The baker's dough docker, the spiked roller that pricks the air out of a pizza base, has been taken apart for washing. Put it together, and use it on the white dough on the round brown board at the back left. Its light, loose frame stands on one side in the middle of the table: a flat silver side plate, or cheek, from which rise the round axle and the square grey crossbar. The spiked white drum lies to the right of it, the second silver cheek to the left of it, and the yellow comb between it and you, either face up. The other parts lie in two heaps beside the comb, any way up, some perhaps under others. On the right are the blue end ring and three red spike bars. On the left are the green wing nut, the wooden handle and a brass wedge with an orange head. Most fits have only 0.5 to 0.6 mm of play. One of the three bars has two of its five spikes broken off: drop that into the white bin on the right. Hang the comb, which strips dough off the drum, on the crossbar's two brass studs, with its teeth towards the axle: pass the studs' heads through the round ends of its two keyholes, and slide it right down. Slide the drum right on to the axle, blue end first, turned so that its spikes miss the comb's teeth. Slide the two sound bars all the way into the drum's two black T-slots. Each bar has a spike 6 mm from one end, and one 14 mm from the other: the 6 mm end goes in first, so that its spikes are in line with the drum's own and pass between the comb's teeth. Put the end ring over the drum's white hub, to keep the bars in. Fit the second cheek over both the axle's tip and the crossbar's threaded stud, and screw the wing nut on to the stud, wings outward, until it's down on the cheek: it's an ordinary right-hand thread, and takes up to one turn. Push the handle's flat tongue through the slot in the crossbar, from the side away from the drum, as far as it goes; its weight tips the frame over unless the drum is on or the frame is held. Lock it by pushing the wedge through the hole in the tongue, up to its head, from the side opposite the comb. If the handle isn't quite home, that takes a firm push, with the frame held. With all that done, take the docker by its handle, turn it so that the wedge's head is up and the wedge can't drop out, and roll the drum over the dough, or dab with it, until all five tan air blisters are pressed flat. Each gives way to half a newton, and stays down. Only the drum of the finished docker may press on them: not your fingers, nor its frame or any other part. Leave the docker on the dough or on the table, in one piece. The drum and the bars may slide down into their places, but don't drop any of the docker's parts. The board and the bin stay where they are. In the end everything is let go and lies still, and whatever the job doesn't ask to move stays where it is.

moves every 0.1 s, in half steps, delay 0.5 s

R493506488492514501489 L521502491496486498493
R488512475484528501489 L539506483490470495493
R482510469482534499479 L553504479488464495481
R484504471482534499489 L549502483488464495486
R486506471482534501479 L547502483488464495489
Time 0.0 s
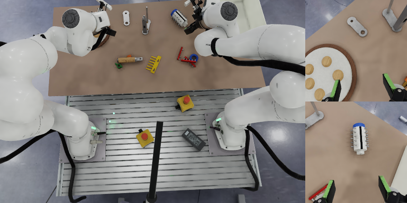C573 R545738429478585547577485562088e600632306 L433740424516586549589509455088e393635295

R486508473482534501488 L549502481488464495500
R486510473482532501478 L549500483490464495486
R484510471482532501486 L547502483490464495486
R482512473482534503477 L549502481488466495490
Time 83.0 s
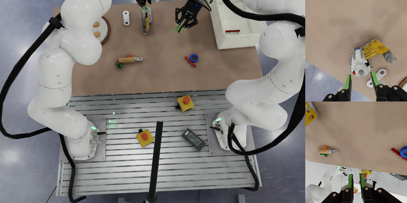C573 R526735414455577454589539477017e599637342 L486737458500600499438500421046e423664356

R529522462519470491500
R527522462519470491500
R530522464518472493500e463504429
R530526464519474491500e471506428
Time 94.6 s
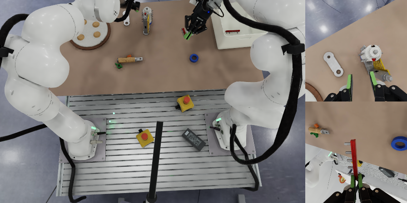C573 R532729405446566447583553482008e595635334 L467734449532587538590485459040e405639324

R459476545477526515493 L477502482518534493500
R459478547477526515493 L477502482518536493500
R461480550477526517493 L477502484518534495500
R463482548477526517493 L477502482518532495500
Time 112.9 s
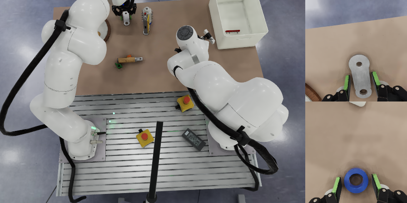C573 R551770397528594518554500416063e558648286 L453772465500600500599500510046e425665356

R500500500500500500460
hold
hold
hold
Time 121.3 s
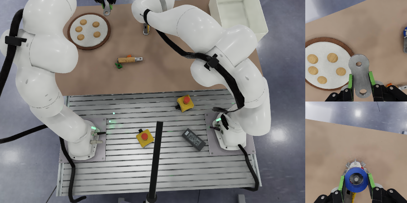C573 R485740457489594533595500531048e550653334 L434732451501600499599499488035e408644335

hold
hold
hold
hold
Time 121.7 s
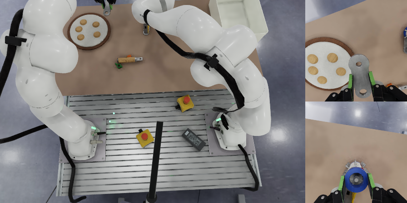C573 R485741457489594533595500531048e550653335 L434732451501600499599499488035e408644335

R500506500
R500510500
R500514500
R500512500
R500508500
hold
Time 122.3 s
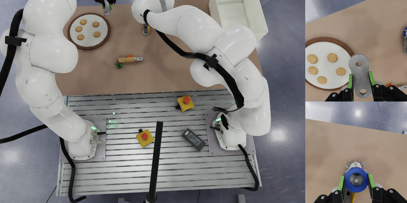C573 R485742457489594533595500531048e549653335 L434732451501600499599499488035e408644335

R500502500500500500514
R500502500500500500513
R500502500500500500513
R500500500500500500507
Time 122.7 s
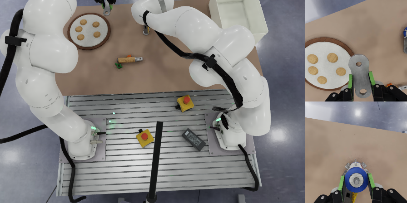C573 R485743457489594533595500531048e549654335 L434732451501600499599499488035e408644335

hold
hold
hold
hold
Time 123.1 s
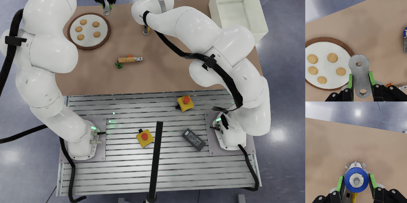C573 R485744457489594533595500531061e549654335 L434732451501600499599499488035e408644335

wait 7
R502472498502496502491
R506442496504494504491
R509438493502494504493
R525466480508484507500
R536486474515476509500
R542496469515476513500 L530494498
R536500472509480511500 L558488498
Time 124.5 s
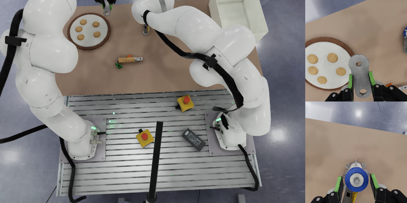C573 R485736457486593534594502534052e553651334 L434732451501600499599499488035e408644335

R529502482509482509500 L578486497
R515506485508488507500 L548492499
R517504485508488507489 L542490499
R519506485509484509489 L552486497
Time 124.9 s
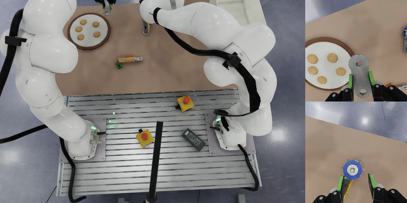C573 R491732452476589537588505547052e562644331 L435731451501600500599499488035e409645336

R527510480511482511491 L574482497
R523506485507486509500 L552490499
R517506485506486506500 L546492501
R517508485508484507500 L554492498
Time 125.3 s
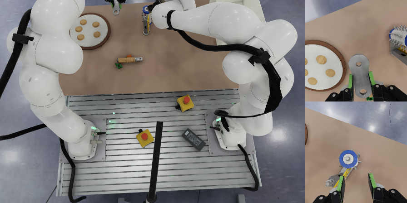C573 R496733449468586539583505556050e574638330 L448729450501600499599499488035e413646337

R529514482511484511500 L574492497
R521508485507488509500 L552496499
R515510487508488507500 L544504501
R517512485510484507500 L554510498500498502490
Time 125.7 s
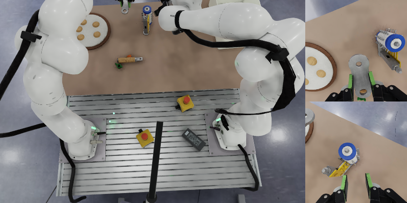C573 R501734446457581539574506567041e581636331 L462726450501600500599499488035e418649339

R527518482511482511500 L572518497
R521508487507488509500 L550514499
R517512489507486509500 L520520503
R517520485510482507500 L508526501
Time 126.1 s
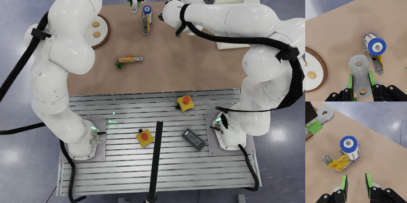C573 R504736443450577539567506574041e585635330 L472726449501600499599499488035e422652341

R523524485509482509500 L516536499
R516512493506490506500 L514526501
R509512493506492506500 L504506500
R506516494506490504500 L498496500
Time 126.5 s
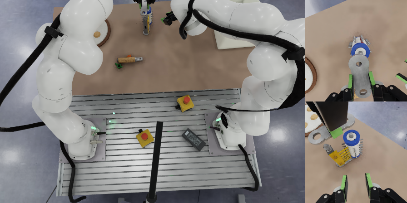C573 R509740439440571537557504582041e588635330 L483731449499600499599501489035e427656344

R510518497504492504500
R508516501504494502500
R502516496504492502500
R506516496504492502500
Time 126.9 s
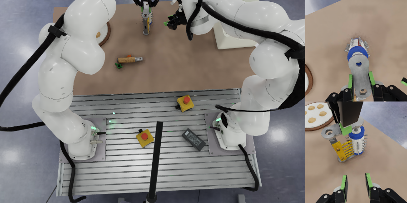C573 R512743437434566535549503587041e590634331 L485735449499600500599501489035e427656344

R510514501504494504500
R506510500
R502508500
hold
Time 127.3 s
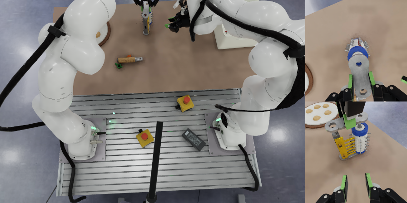C573 R512746436430564533544502590041e590635331 L485735449499600500599501489035e427656344

hold
hold
L500502500
L500504500
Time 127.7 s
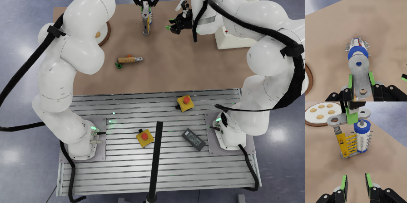C573 R514747436428562532541501591041e589635332 L484735449499600499599500489035e427656344

L500506500
L498506500
L498506500500502500490
L498504500
L500502500
L500502500
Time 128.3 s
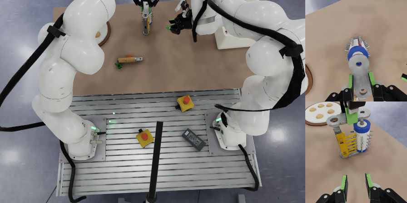C573 R514747436428562532542501591041e588635332 L485735449500600499599500489035e427656344

hold
L500504502
L500504502
L500506500
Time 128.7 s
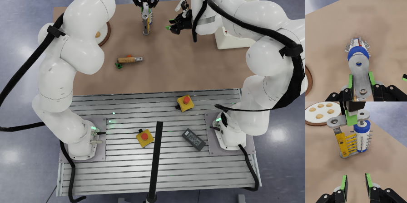C573 R514747436428562532542501591041e588635332 L484736448500600499599500488035e427656344

L500506500
L500506500
L500504502
L500504500
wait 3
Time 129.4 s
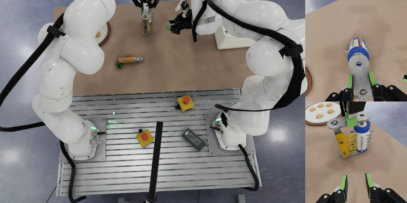C573 R514747436428562532542501591041e588635332 L484737448500600499599500488035e427656344

hold
L500504500
L500508500
L500510500
L502508502
L502506502
L502506502
L500508500
L500510500
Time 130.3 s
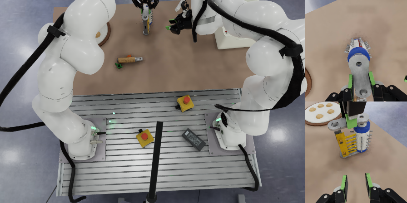C573 R514747436428562532542501591041e588635332 L484739448500600499599500488035e427656344

L500510500
L500508500
L500506500
hold
